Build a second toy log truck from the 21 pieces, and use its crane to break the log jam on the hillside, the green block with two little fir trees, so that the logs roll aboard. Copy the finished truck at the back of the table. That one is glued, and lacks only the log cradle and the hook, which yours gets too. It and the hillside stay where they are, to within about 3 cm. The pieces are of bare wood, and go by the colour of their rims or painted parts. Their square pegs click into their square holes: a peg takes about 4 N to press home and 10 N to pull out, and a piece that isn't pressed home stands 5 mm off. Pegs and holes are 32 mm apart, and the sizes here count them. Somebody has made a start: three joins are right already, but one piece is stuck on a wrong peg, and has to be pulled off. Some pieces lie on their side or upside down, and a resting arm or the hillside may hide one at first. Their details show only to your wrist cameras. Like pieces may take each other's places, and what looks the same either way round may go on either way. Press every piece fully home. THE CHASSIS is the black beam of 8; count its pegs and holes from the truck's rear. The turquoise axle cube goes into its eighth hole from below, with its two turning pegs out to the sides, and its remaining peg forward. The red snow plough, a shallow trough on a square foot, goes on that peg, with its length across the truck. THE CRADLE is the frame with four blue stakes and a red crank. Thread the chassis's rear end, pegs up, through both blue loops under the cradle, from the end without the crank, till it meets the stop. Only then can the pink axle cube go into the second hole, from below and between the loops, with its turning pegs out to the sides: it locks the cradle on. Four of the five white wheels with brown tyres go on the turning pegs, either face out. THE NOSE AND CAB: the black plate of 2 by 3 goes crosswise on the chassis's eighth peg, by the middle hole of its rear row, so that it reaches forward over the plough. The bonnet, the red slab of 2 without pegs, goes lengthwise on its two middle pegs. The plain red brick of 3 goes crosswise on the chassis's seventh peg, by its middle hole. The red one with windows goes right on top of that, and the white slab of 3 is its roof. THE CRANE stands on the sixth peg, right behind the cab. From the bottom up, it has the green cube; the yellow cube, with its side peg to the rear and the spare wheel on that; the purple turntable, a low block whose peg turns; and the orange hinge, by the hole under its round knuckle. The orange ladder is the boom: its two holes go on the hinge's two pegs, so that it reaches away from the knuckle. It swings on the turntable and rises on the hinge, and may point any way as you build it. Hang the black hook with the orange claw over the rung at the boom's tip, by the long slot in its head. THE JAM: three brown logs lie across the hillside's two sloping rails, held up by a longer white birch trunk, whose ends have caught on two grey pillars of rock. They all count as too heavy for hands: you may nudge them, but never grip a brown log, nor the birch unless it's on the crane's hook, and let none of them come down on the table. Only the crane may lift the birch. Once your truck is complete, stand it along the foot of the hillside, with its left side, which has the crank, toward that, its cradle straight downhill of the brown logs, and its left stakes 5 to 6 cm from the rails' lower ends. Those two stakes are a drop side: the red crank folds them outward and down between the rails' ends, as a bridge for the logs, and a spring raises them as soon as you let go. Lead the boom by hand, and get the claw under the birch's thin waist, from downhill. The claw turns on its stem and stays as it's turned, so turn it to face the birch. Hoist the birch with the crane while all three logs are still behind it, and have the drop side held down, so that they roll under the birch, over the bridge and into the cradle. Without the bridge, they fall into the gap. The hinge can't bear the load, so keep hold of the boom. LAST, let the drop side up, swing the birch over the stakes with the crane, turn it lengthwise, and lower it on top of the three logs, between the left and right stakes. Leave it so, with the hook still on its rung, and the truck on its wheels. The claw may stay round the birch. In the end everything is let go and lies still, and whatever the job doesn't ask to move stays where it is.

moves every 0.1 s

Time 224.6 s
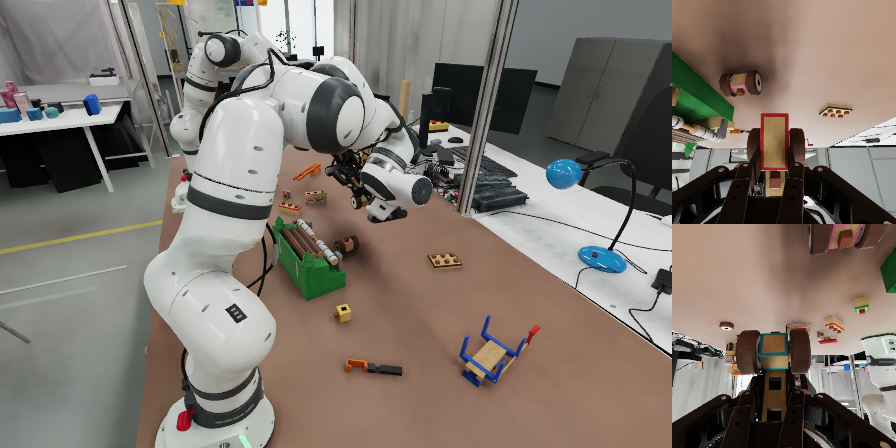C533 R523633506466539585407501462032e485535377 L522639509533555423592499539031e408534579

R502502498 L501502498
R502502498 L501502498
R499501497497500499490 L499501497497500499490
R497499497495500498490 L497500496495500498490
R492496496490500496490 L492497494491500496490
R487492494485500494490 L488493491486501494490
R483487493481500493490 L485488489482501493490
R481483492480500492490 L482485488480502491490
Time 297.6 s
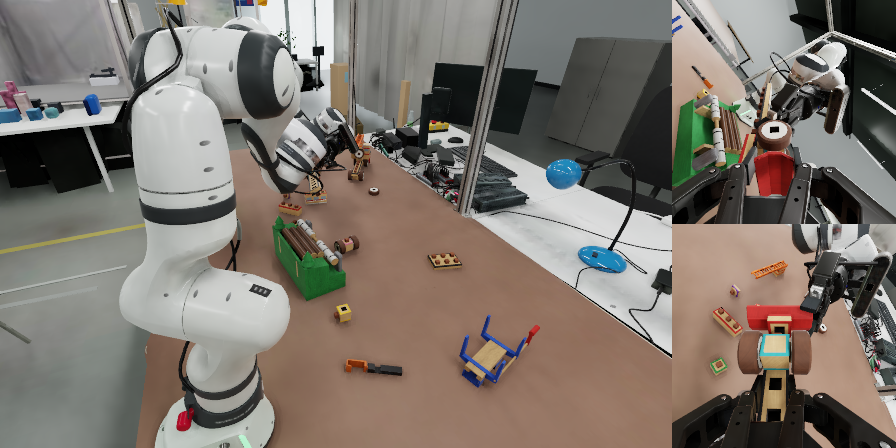C533 R482621506523573564587455521032e460522366 L485614526470495405454413519044e414542600

L500502497
L501503498
L501503499
L501504500
L501504500
L501504500
L501504500
L501504500
L501503500
L502503500
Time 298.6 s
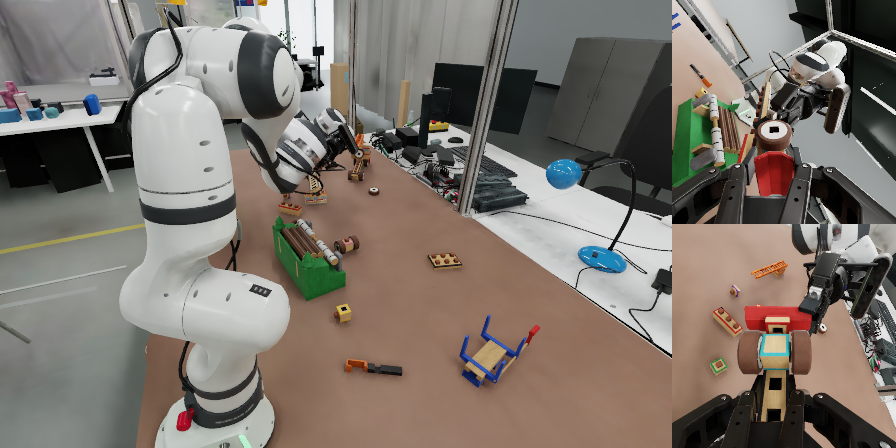C533 R482621506523573564587455521032e460522366 L485614525470495405455413519044e415542599

L502502500
L502502500
L502502500
L501502500
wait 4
L501501499
hold
hold
hold
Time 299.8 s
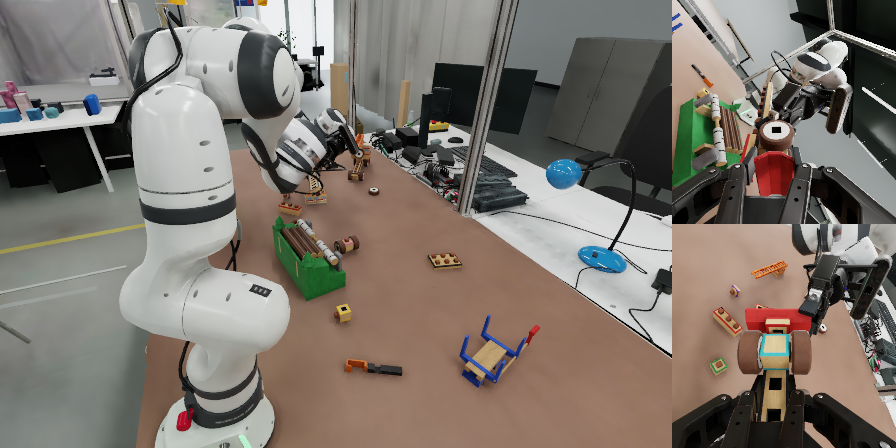C533 R482621506523573564587455521032e460522366 L485615524470496405454413519044e415543599

hold
hold
L500499500
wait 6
L500498500
hold
hold
hold
hold
L500499500
L500499499
L500498498
L501498497
L501498496
L501498496
L501499496
L501499495
L502499495
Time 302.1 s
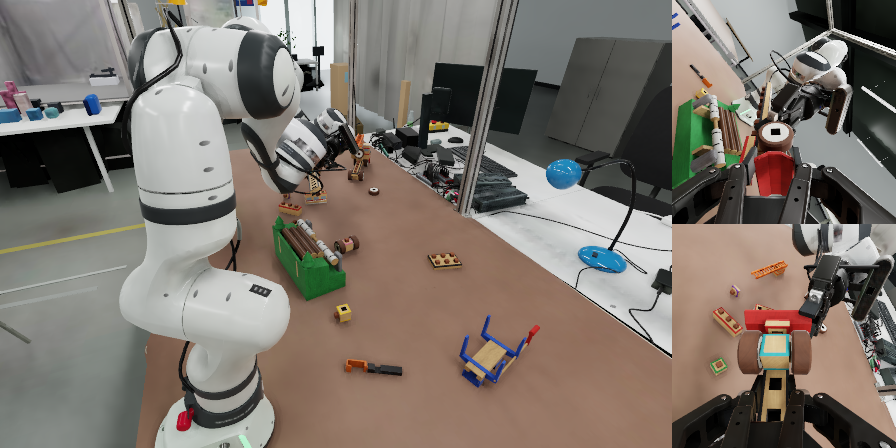C533 R482621506523573564587455521032e460522366 L485614523469496405454413519044e415543599

L502498494
L502498495
L502498496
L502499497
L502499497
L502499497
L502498498
L502498498
L502498498
L502498498
L502498499
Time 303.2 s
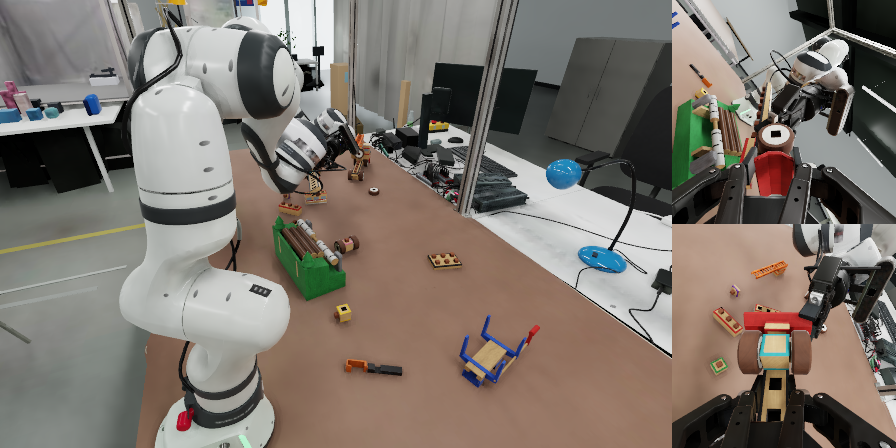C533 R481621505523573564587455521032e460522366 L485614522469496405454413519044e415543599

L501498499
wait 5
R498500502 L500498497
R497500503 L499498494
R497500503 L499498494
R496500505500499500490 L499498491
R495500506 L498497489500501500490
R494500506 L498497489
R494499507501498500490 L498496487
R493499509 L497496484
R493499509 L498496485
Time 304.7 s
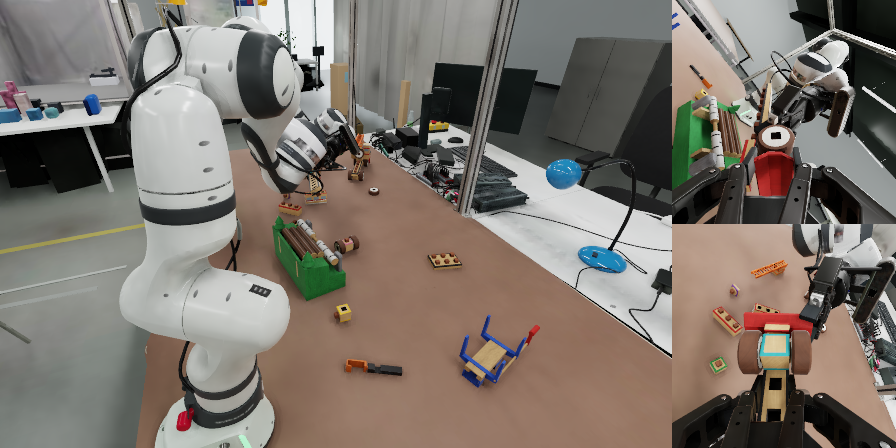C533 R482621505523573564586454521032e460522366 L485614521469496405454413518044e415542598

R493499509 L498496486
R494498509 L498496487
R494498510 L498496487
R494498510 L498496487
R494498510 L498496487
R494498510 L498496487
R494498510 L498496487
R494498510 L498496487
R494498510 L498496487
R494498510 L498496487
R494498510 L498496487
R494498510 L498496487
R494498510 L498496487
R494498510 L498496487
R494498510 L498496486
R494498510 L498496486499500499490
R494498510 L498495485
R494498510 L497495485
R494498510 L497496485498499499490
R494499510 L497496485497497500490
R494499510 L497496486495497499490
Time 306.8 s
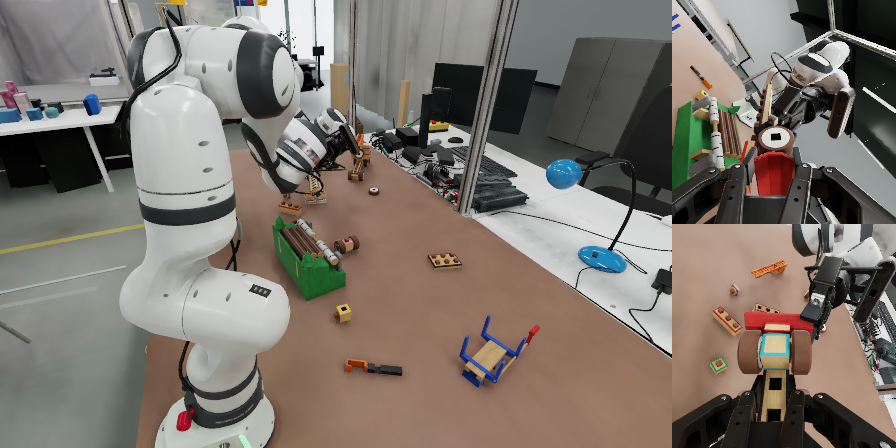C533 R482621505523573564586454521032e460522366 L486614521470495405454413518044e415542598

R494499510 L496497486493498499490
R494498511 L496496487494501498490
R494498511 L497496487495504497490
R494498511 L497496486497506497490
R494498511 L497495486498508497490
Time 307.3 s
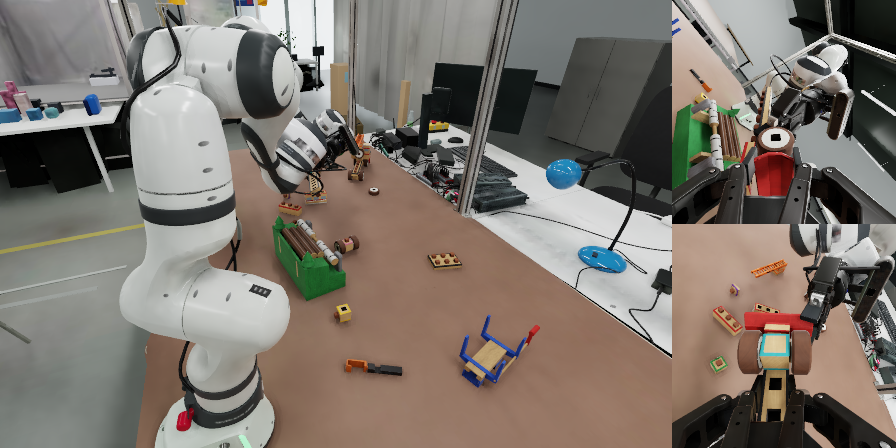C533 R482621505523574564586454521032e460521366 L486614520472494404454413519044e415542598

R493498511 L497495485500508497490
R493499511 L497496485501508498490
R492499512502497501490 L496496486503507499490
R492500512502497501490 L495497486504505500490
R492500512502497501490 L494498487504503500490
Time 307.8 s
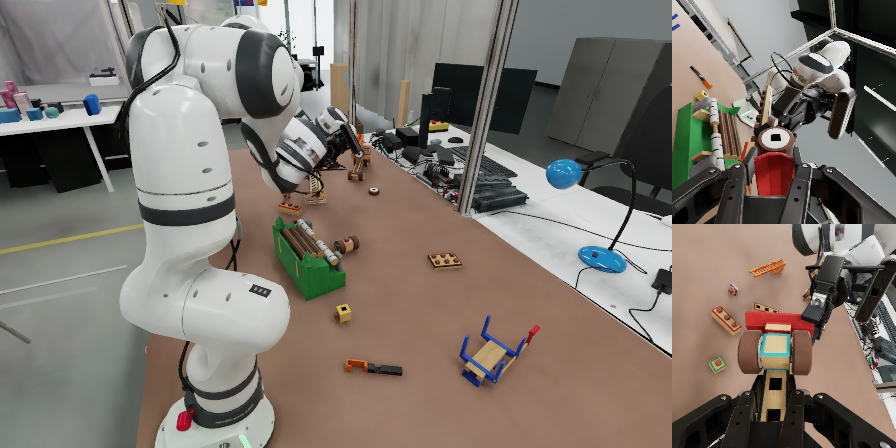C533 R482620504524573564587454520032e460521365 L487613520469497405454413518044e415542598

R492500512501497501490 L494498487504501500490
R492500512501497500490 L493499488503499500490
R491501512501496500490 L492499489502497500490
R491501512501496500490 L492500489499496500490
R491500512501497500490 L492499490497496500490
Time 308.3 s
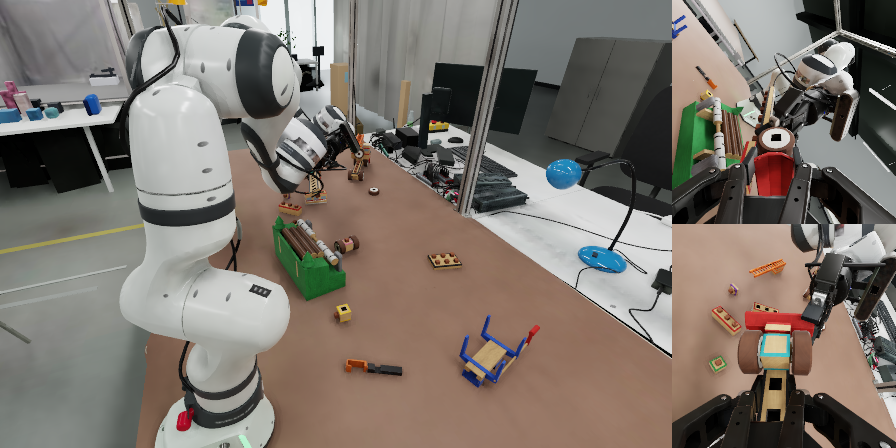C533 R482620504524573564587454520032e460521365 L486613520472499404454412515044e413540597

R492500513501497500490 L493499490495498499490
R492499513502497500490 L494499490493500499490
R493499513502497500490 L495498490494502498490
R493499513502497501490 L495498490495504498490
R494498513502497501490 L496497490496505498490
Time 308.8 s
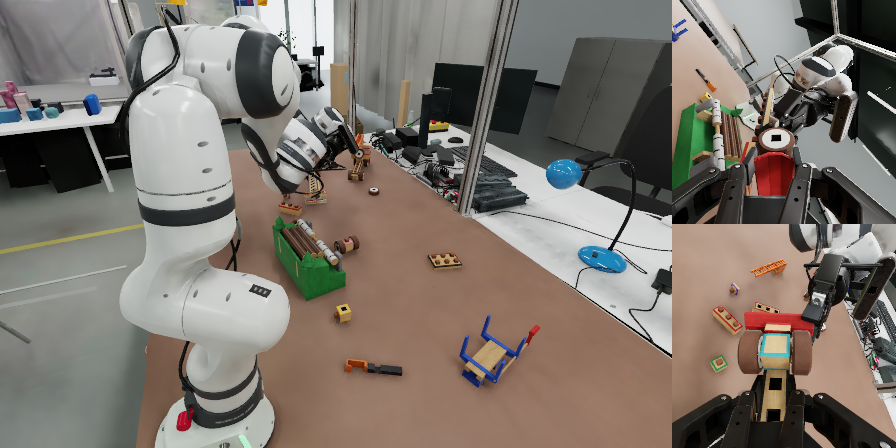C533 R482621504524573564586454521032e460521365 L486613520474497404454413515044e413540597

R494498514502497501490 L496497490497505498490
R494498514502497501490 L496497490497505498490
R494498514502497501490 L496497490497505498490
R494498514502497501490 L496497490497505498490
R494499514502497501490 L496497490497505498490
R494499514502497501490 L496497490497505498490
R494499514502497501490 L496498490497505498490
R494499514502497501490 L496498490497505498490
R494499514502497501490 L496498490497505498490
R494499514502497501490 L496498490497505498490
R494499514502497501490 L496498490497505498490
R494499514502497501490 L496498490497505498490
R494499514502497501490 L496498490497505498490
R494499514502497501490 L496498490497505498490
R496499509502497501490 L497499493498504499490
R498500505502497501490 L498499496499503499490
R498500505502497501490 L498499496499503499490
R499500501502497501490 L499500499499502500490
R500501499 L499501501499501500490
R500501496 L499502503500500501490
R500501496 L499502503499499501490
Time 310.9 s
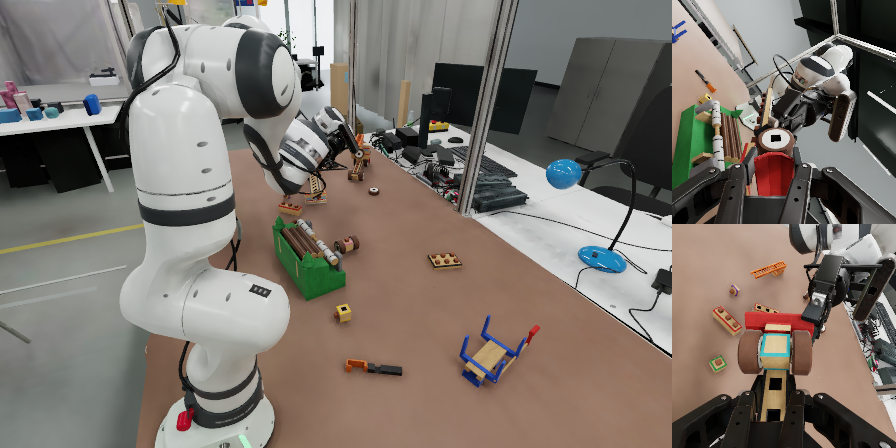C533 R482620504523573565586454521032e460521365 L486613519474497404454413515044e413540597

R499501497 L498503504498498501490
R499502497 L498504504497499500490
R499501497 L498503504495501500490
R499501497 L498502503497503499490
R499501498 L499502503498506498490
R499500498 L499501503501506498490
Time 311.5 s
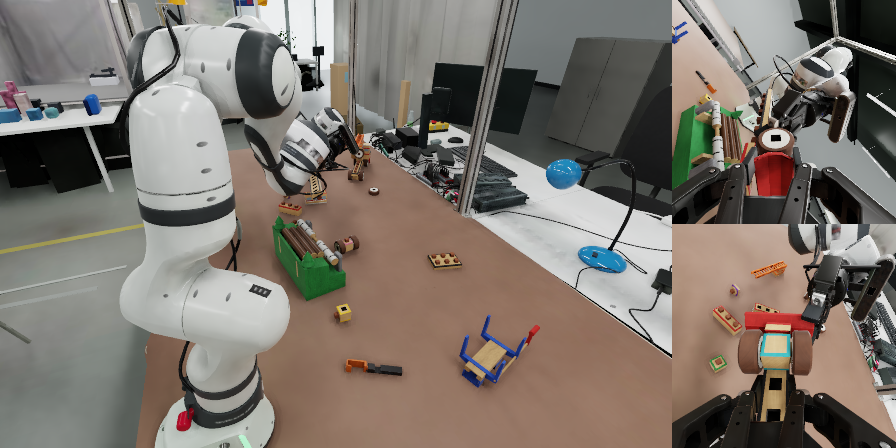C533 R483621504523573565586454521032e460521365 L487613519474496403454413516044e413540597

R499500498 L498501503503506499490
R498500498 L497501503504504500490
R497501498 L496502504505501501490
R496502498 L495503505503499501490
R496502498 L495504505501498501490
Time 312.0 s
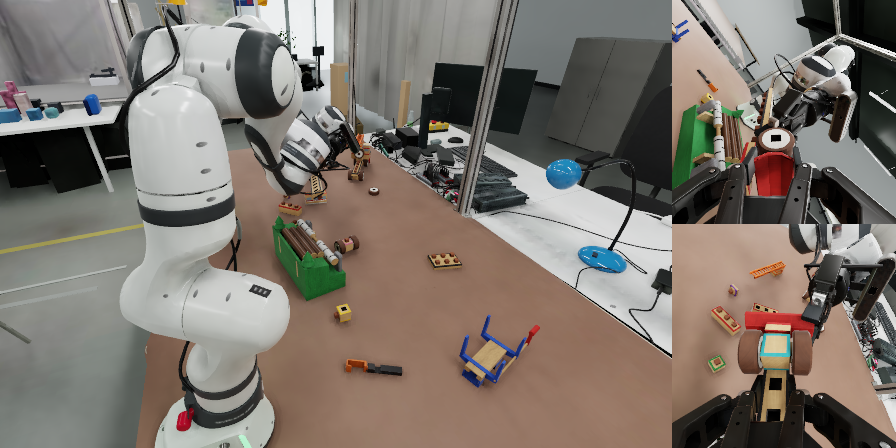C533 R483620504523572565586454521032e460521365 L487613519474498404454412514044e413540597

R496502498 L495504505500499500490
R496502498 L495503505498501500490
R497502499 L496503505
R497501499 L496503505
R497501499 L496503505
R497501499 L496503505
R497501499 L496503505
R497501499 L496503505
R497501499 L496502505
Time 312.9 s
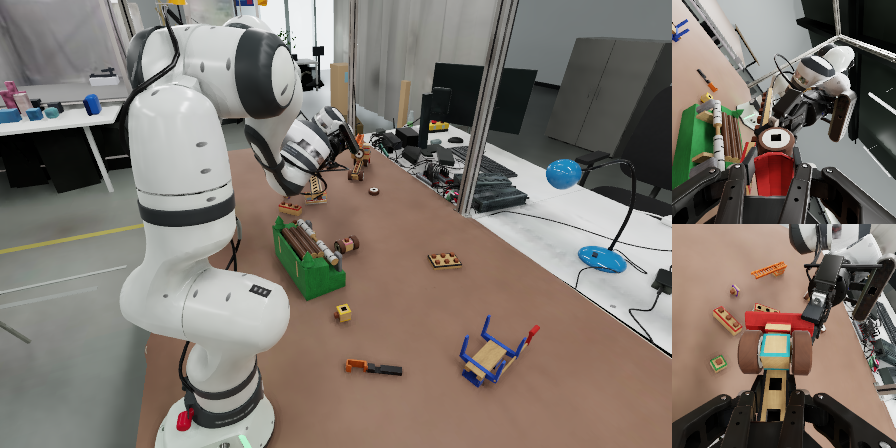C533 R482621503522573565586454521032e460521365 L487613519474497403455412515044e413540597

R498501499 L497502505
L498501503
L498500501
L498499499
L497499498
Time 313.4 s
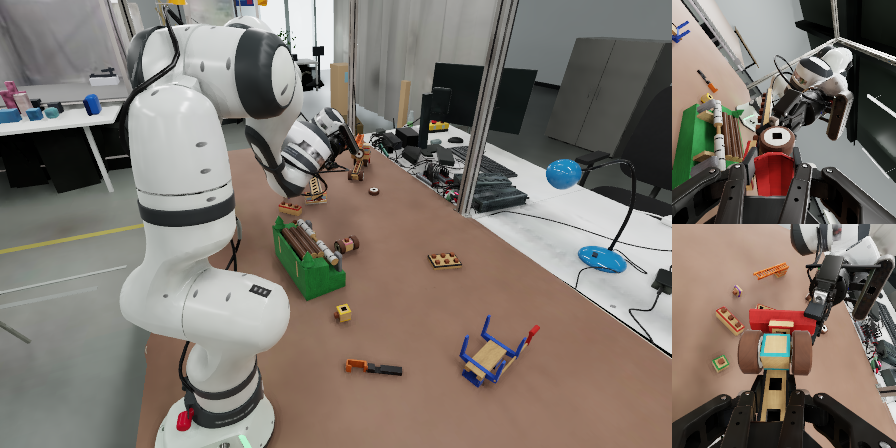C533 R482621503521573566586455522032e461521365 L487614521475496403455412515044e413541598

L497499498
L497499498
L497499498
L497499498
L497499498
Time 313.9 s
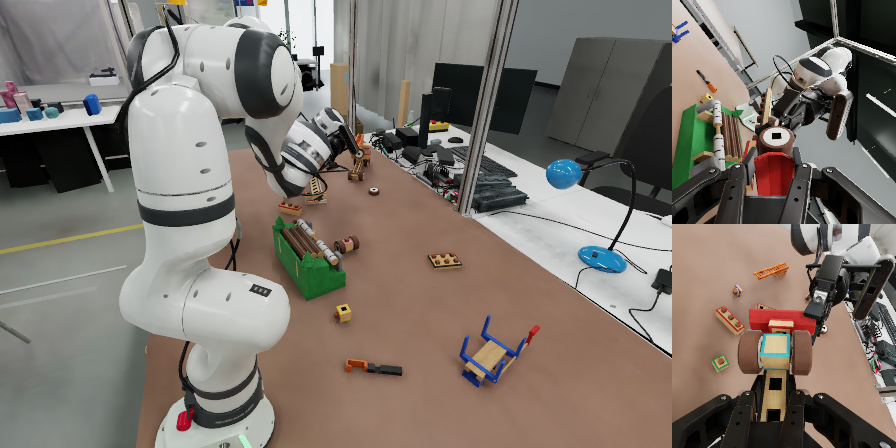C533 R482621503521573565586455522032e460521365 L486614520474496403455412516044e413541598

L498500499
hold
hold
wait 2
R499499504 L500498497501501499490
R497499507 L500497493501502499490
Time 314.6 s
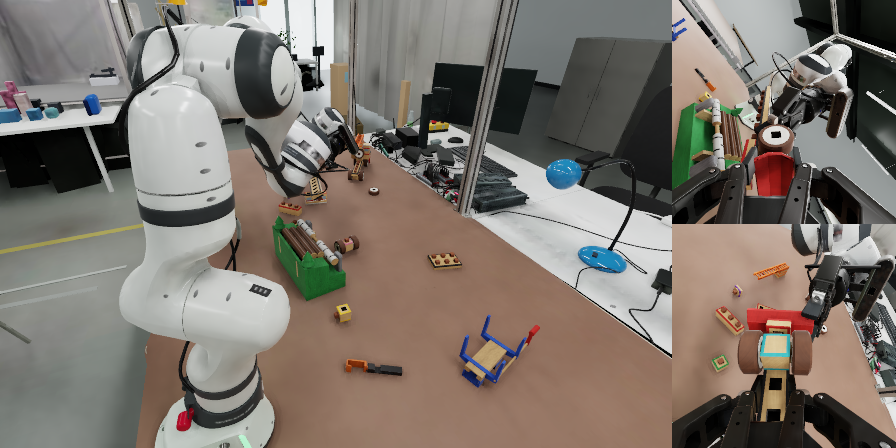C533 R482621503521572566586454522032e460521365 L486614520473497404454413516044e413541598

R498499507 L500498493
R497499510 L501498492
R497499511 L501498491501502499490
R496500512 L501499491
R495500515 L501498488
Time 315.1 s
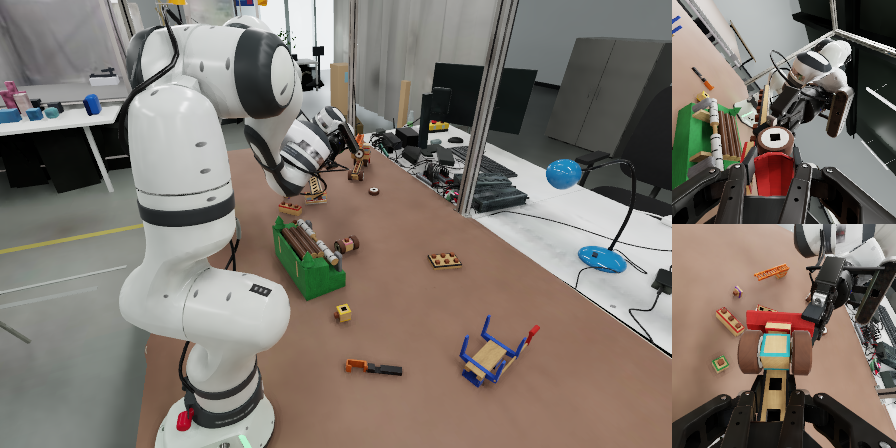C533 R482620503521572566586454523032e460521365 L485613519471497404453413517044e413540597

R494500517 L501498485500503500490
R494500517 L501498484
R494500517 L501498484
R495500516 L502498484
R495500516 L502498484
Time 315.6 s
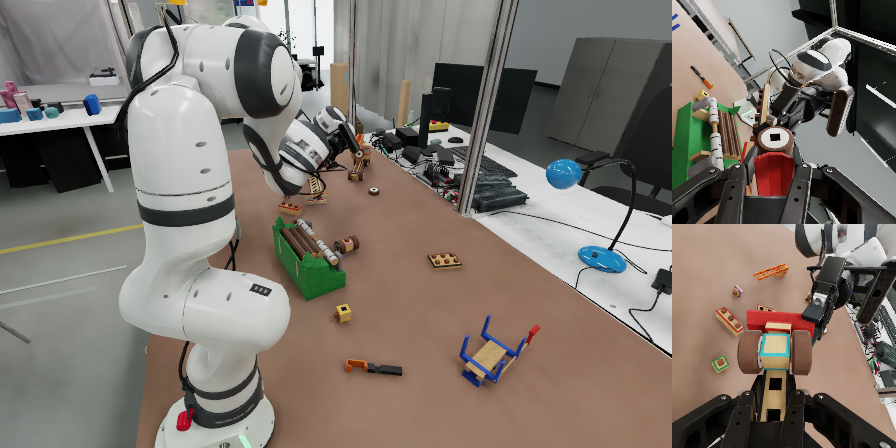C533 R481620504522573565586454522032e460521365 L485613519470498405453414517044e414541597

R495500516 L502498484
R494500516 L501498484
R494500516 L501498484
R494500516 L501498484
R494500516 L501498484
R494500516 L501498484
R494500516 L501498484
R494500516 L501498484
R494499516 L501498484
R494499516 L501498484
R494500516 L501498484
R494500516 L501498484
R494500516 L500497484500500501490
R494500516 L499496484
R494500516 L498496484500499501490
R494500516 L497495484
R494500516 L498495484500501501490
R494500516 L498495483502503501490
R494500516 L498494483504502501490
R495500516 L498494482507501502490
R495500516 L498494483506498502490
R495500516 L497495484506495503490
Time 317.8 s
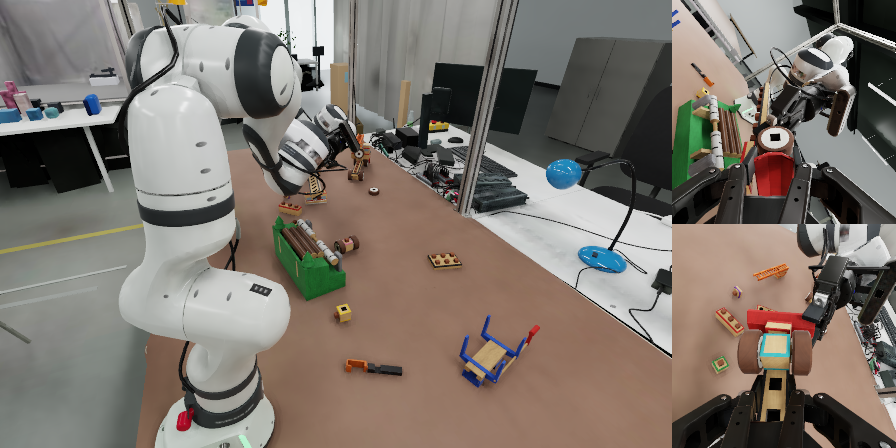C533 R481620504522572565586454522032e460521365 L485612519469500405453413515044e413540597

R495501515 L497496484503493502490
R495501515 L497497485501491503490
R496501515 L497498485497491502490
R496501515 L498498485494491502490
R497501515 L499498485493494501490
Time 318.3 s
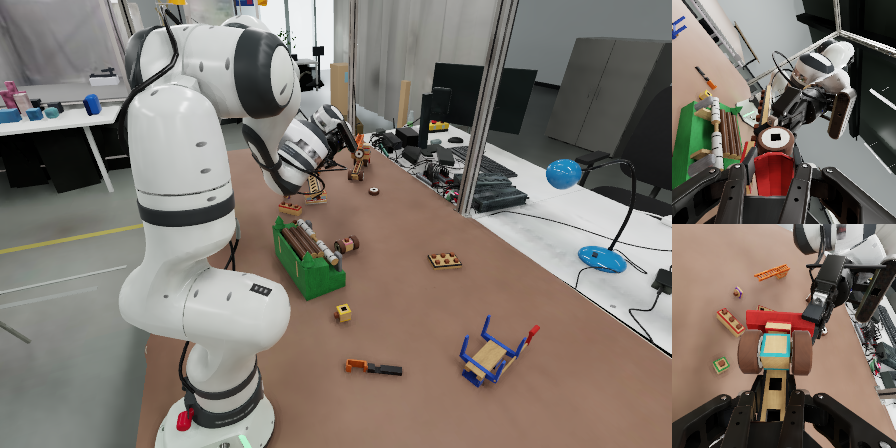C533 R481620504521572565586454523032e460521365 L484612520473498404453413515044e411539597

R497501515 L500498484492497500490
R497501515 L500498484492500499490
R498500515 L501497483492503499490
R499500515 L503496483494505499490
R499500515 L503496482496507499490
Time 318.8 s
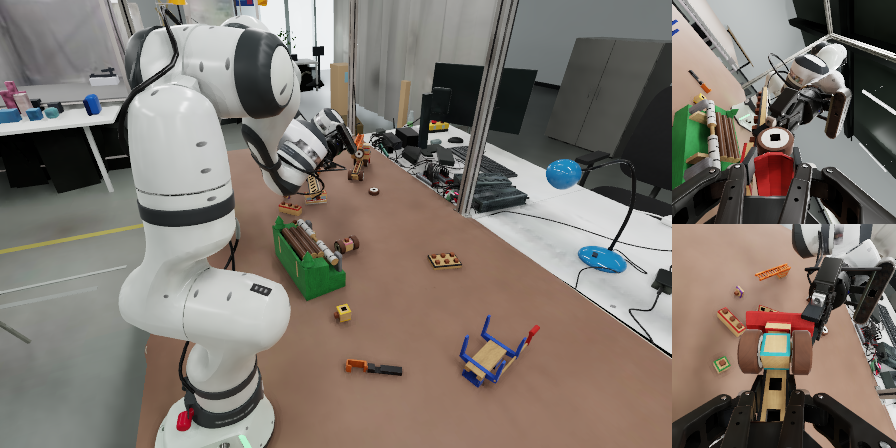C533 R480620504521573565586454523032e460521365 L484613520472494404453414519044e413541598

R499499515 L503495481499508499490
R498499515 L503494481502508499490
R498499515 L501494482505505500490
R497499516 L500493482506503501490
R497499515 L500494482505499502490
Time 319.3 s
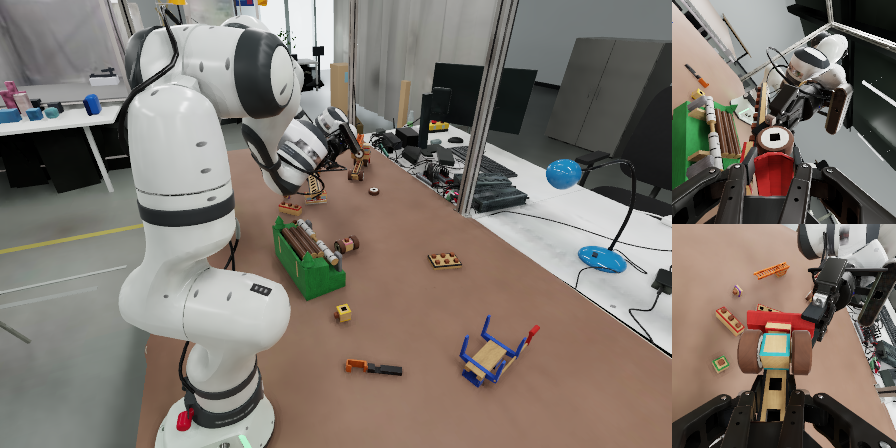C533 R481620504522573565586454522032e460521365 L485613519467497406452414520044e415542598

R496499515 L499494483504496503490
R496500515 L499495483502496503490
R496500515 L499496483500495503490
R496500515 L499496483500495503490
R496500515 L499496483500495503490
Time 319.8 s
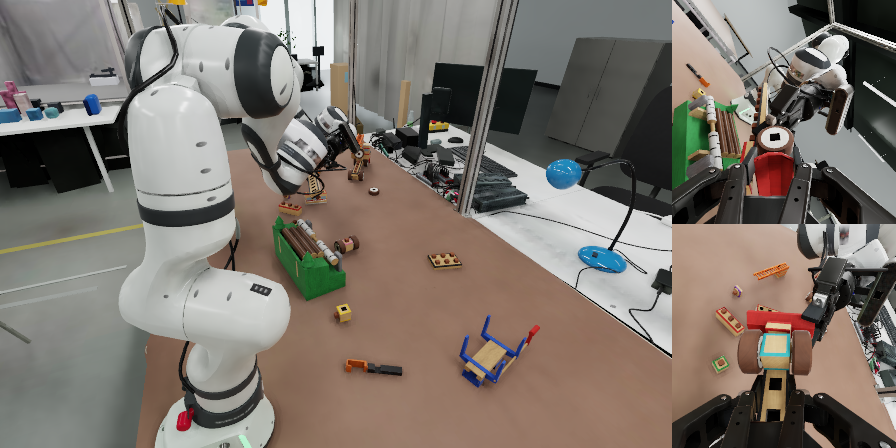C533 R481620504522573565586454522032e460521365 L485613519467497406453414519044e414542598

R496500515 L499496483500496502490
R497500515 L499496483500496502490
R497500515 L500496483500496502490
R497500515 L500496483500496502490
R497500515 L500496483500496502490
R497500515 L500496483500496502490
R497500515 L500496483500496502490
R497500515 L500496483500496502490
R497500515 L500496483500496502490
R497500515 L500496483500496502490
R497500515 L500496483500496502490
R498500510 L500497488500497501490
R499500505 L500498493500498501490
R499500505 L500498493
R500500502 L500499496500499501490
R501500499 L500500499
R502500496 L500501502500500500490
R502500496 L500501503499499500490
R501501496 L499501503498497501490
R501501496 L500502503497499500490
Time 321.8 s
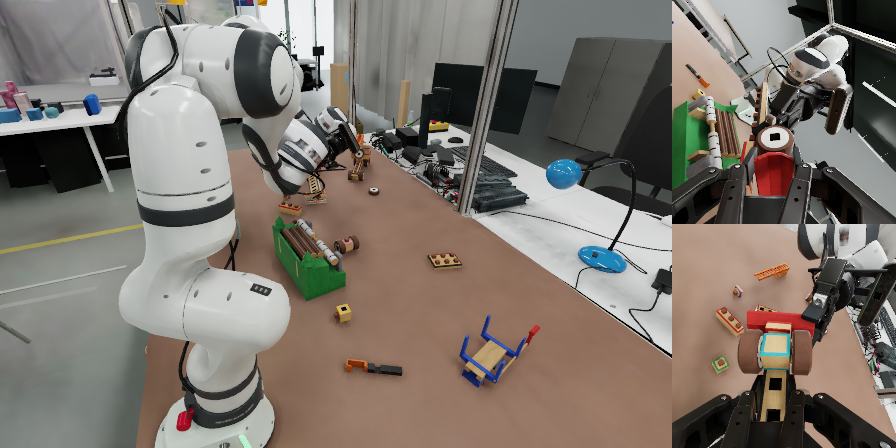C533 R481620504522573565586454523032e460521365 L485613519467497406452414519044e415542598

R501501496 L500502503495500500490
R501501496 L501502502497502500490
R502501496 L502501501498504500490
R502500496 L502500501502504500490
R502501496 L501500501505504501490
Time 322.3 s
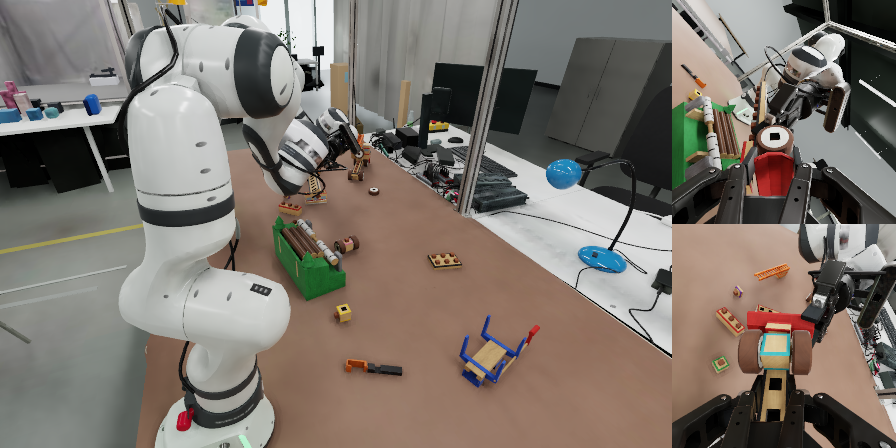C533 R481620504522572565586454523032e460521365 L485613519465496406452415521044e416543598

R501501496 L500499501506501502490
R501501496 L500499501506498503490
R500501496 L499500502504496503490
R500502496 L499501503502494503490
R500502496 L499502502501495502490
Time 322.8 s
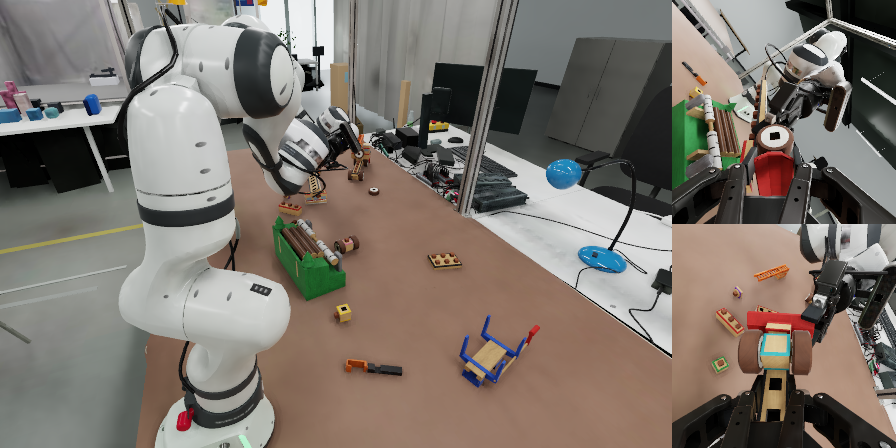C533 R481620504521572566586454523032e460521365 L485612520465497407452415521044e416543598

R500502496 L499502502500497502490
R501503496 L500502502
R501502496 L500502502
R501502496 L500502502
R501502496 L500502501
R501502496 L500502501
R501502496 L500502501
R501502496 L500502501
R501502496 L500502502
R502502496 L501501502
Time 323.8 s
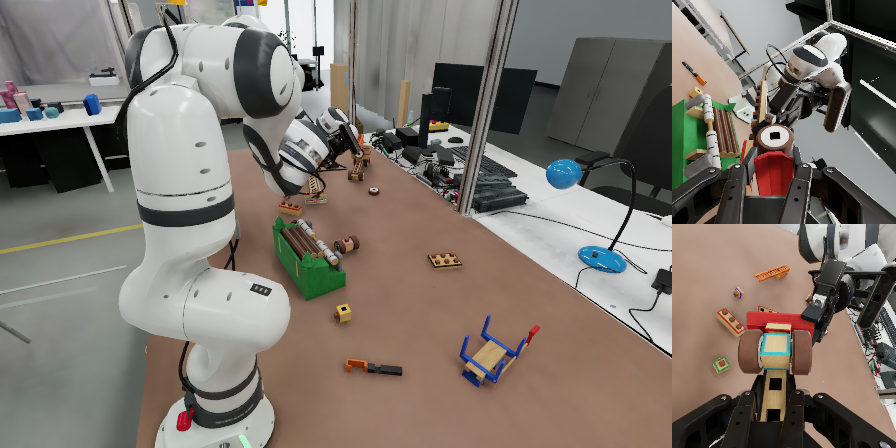C533 R481620504521572566586454523032e460521365 L484613519465496406453414521044e415543598

R502501497 L501501502
R502501497 L501500502
R502501497 L501500502
R502501497 L501500502
R503501500499501500490 L501501507501497500490
R503502503498502500490 L500502511502496500490
R503502505498502499490 L499503515502496501490
R502502507498502499490 L498502515502496500490
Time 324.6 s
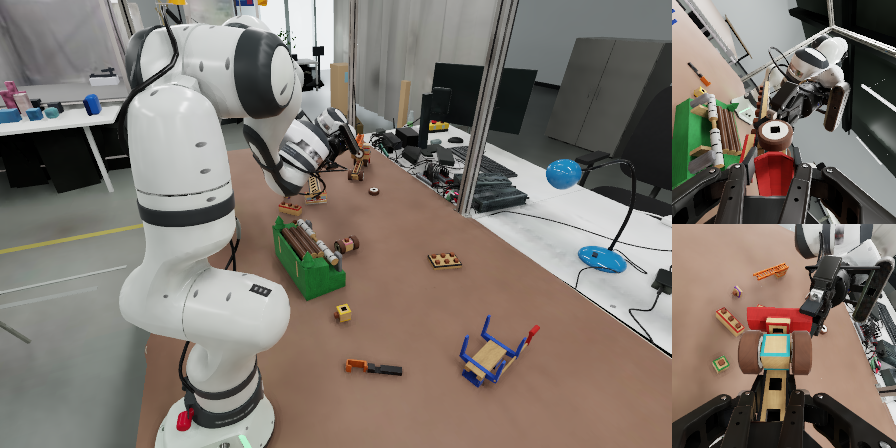C533 R481621503522573565586455522032e460521365 L485614523468496405454413519044e415543599

R501501509498502499490 L497501511502497500490
R500500510 L496499505
R500500510 L496498503
R500499510 L496498503501499499490
R500499510 L497499505
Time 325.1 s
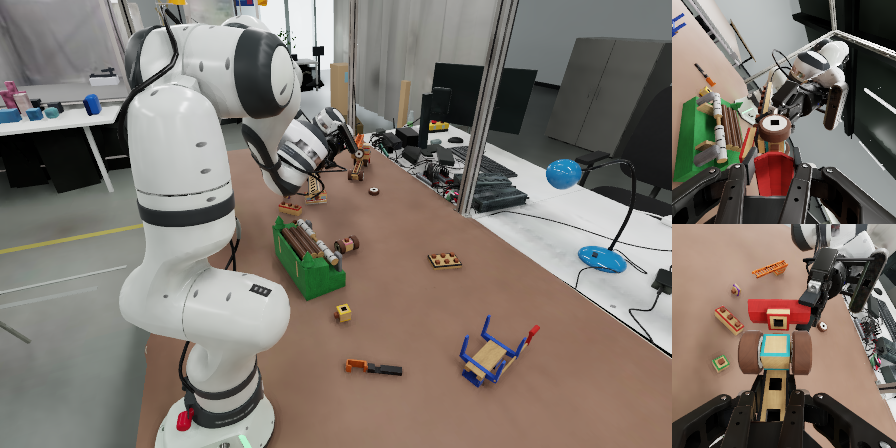C533 R481621503522573564587455521032e460521365 L484615526471497404455412517044e414542600

R500499510 L497499505501498499490
R500499510 L497498503
R500499510 L497497501
R500499510 L498497498
R500499509 L498497497
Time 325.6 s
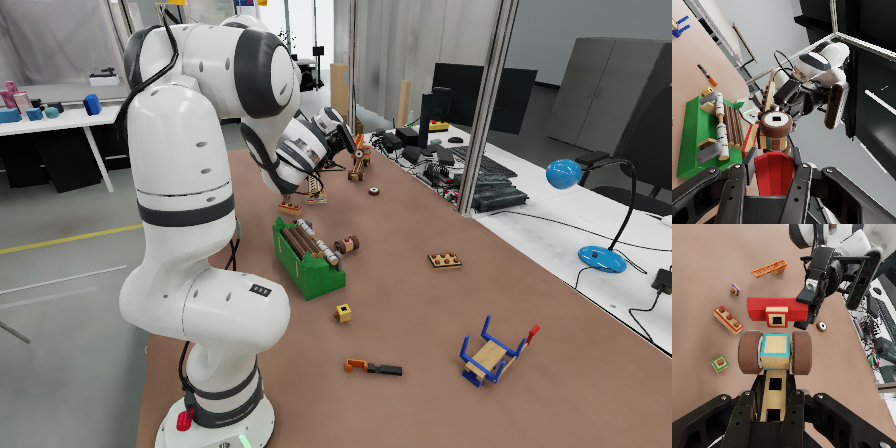C533 R481620504523573564587455521032e460521365 L484616528472497404455412516044e413541601

R500501508 L499497497
R500503506 L499497497
R501504505 L499497497
R501504504 L499497497
R501504504 L499497497
R501503504 L499497497
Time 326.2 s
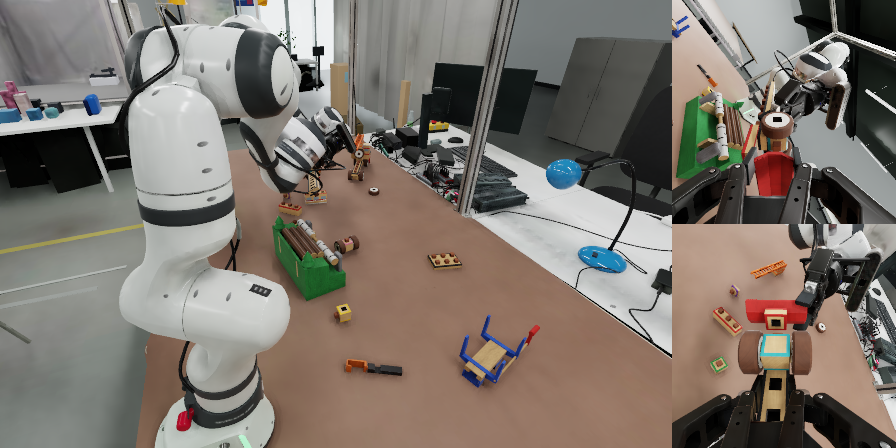C533 R481620505523573564586454521032e460521365 L484615528472497404454413516044e412541601

R501503504 L500498497
R500503504 L500499497
R500503503 L501500497
R500504503 L501501497
R500504503 L502502497
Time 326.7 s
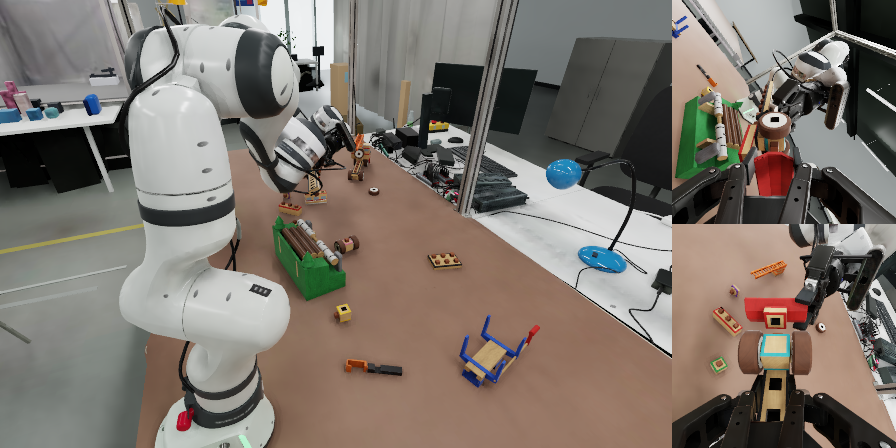C533 R481620505523573564586454521032e460521365 L483614528472498404454413516044e412540600

R500504503 L502502497
R500503503 L502502497
R500503503 L502502497
R500503503 L502502497
R500502503 L502502498
R500502503 L502502498
R500502503 L502501499
R500502503 L502501500
R500502503 L502500500
R500502503 L502500500
R500502503 L501501502
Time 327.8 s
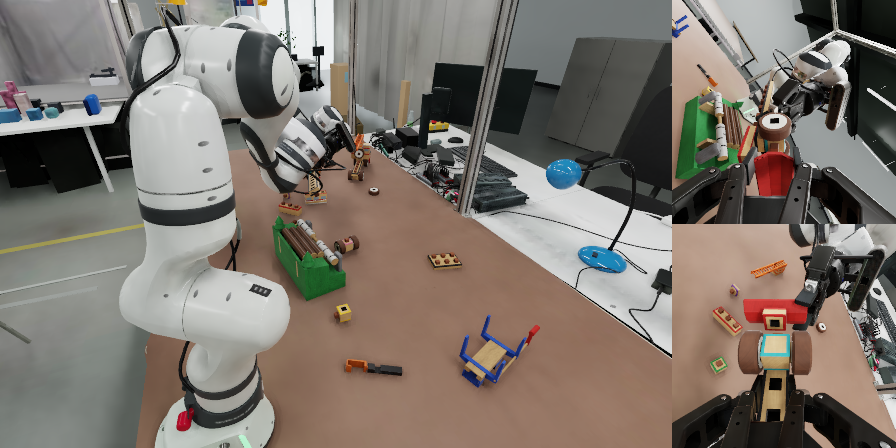C533 R481620505523574564586454521032e460521366 L483615528472498404454413515044e412540600

R500502502 L500501503
R500501502 L499501504
L499501506
L499501506
L498501506
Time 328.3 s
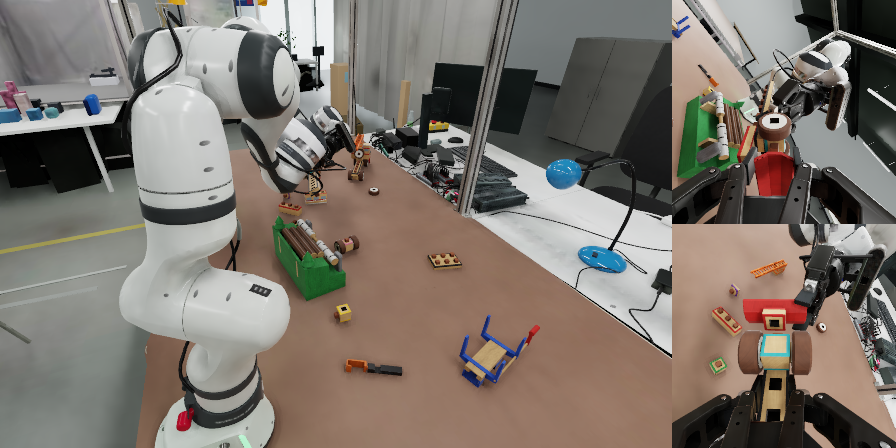C533 R482621506523574564586454521032e460522366 L483615528473498404454413515044e412540600

L498500505
L498500504
L498499504
L498499504
L498499503
L498499503
L498499503
L498498503
L498498503
L498498503
L498498503
L498498503
L498498502
L498498501
L497498501
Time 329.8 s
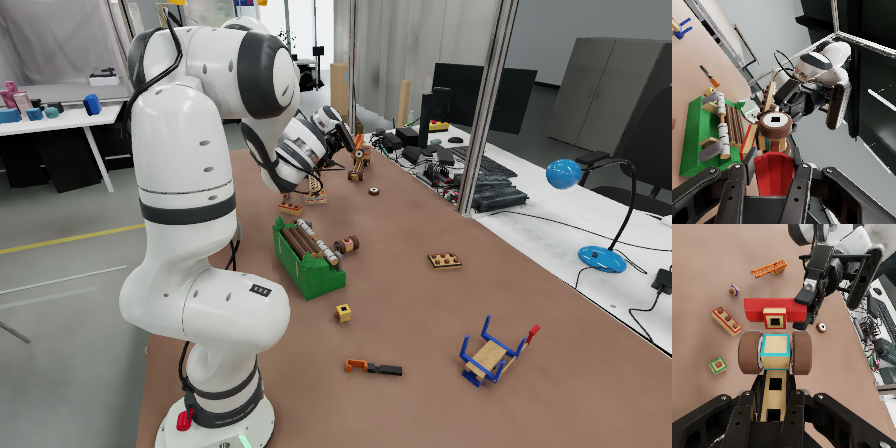C533 R482621506523574564586454521032e460522366 L483615529473498404453413515044e412540600

L497499500
L498499500
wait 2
L501500497499501500490
L503500494498501500490
L504500493
L506501491497501500490
L508501490496500501490
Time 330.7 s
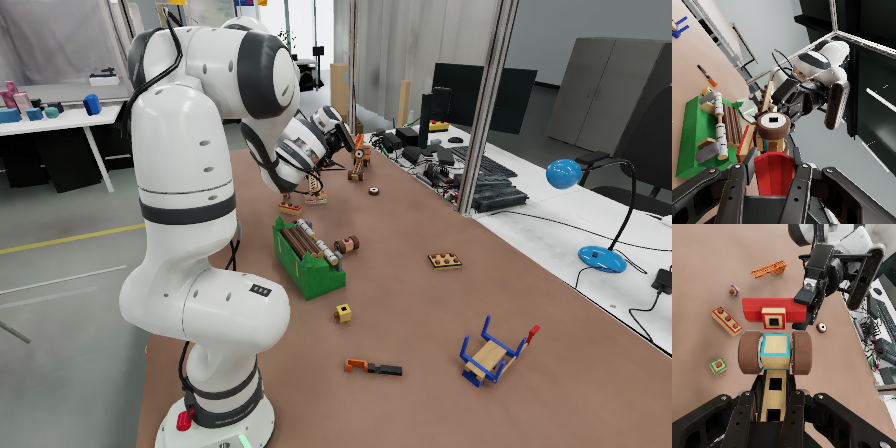C533 R482621506523574564586454521032e460522366 L483615529473497404453413516044e412540600

L508501489496500501490
L509501489497500501490
L509501489
L510501490
L510501491
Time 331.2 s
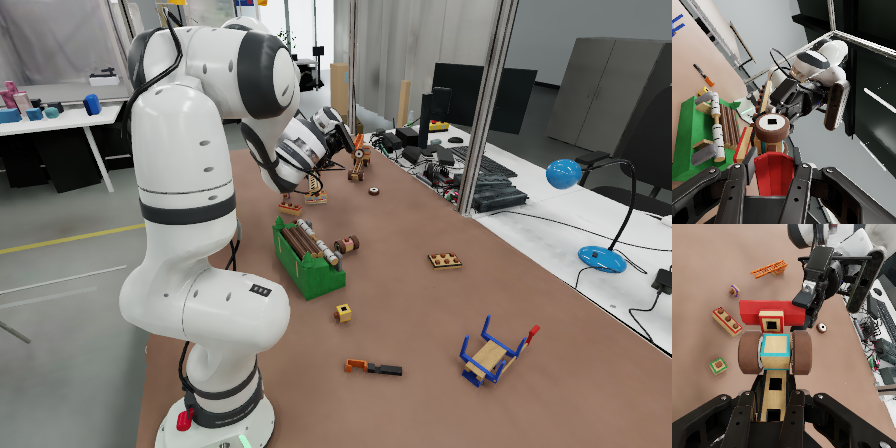C533 R481621506523573564586454521032e460522366 L482614526472496404454413517044e412540600

L511502491
L511502492
L511502493
L511502494
L511503494
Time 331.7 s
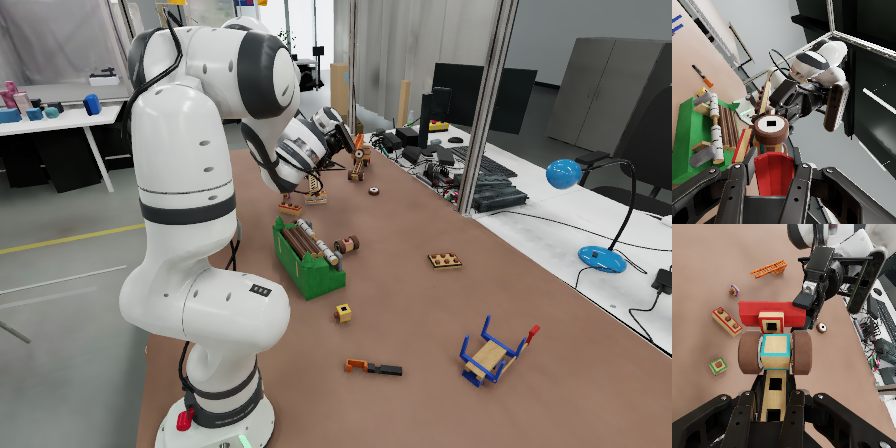C533 R482621506523573564586454521032e460522366 L483614526472496404454413518044e412540600

L510503495
L509504496
L507503497
L506502498
L506502498
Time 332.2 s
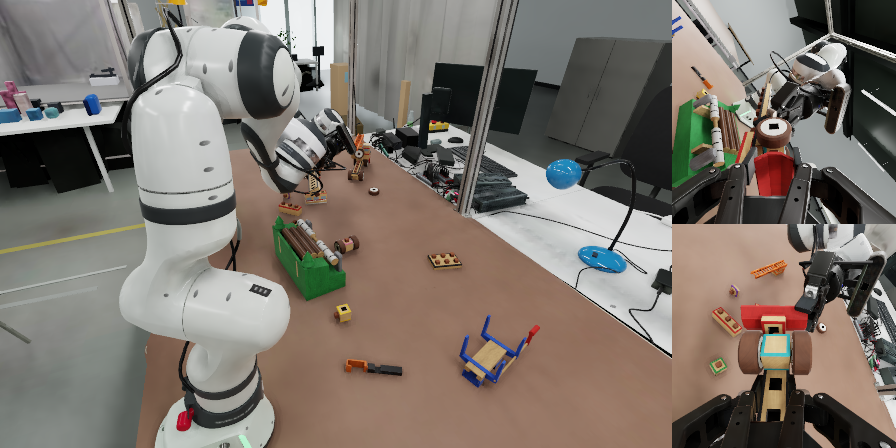C533 R482621506523573564586454521032e460522366 L484615525472495404454413518044e413541600

L506501498
L506502498
L505502498
L505502498
L505502498
L505502498
L505502498
L505502498
L504502498
L503501498
hold
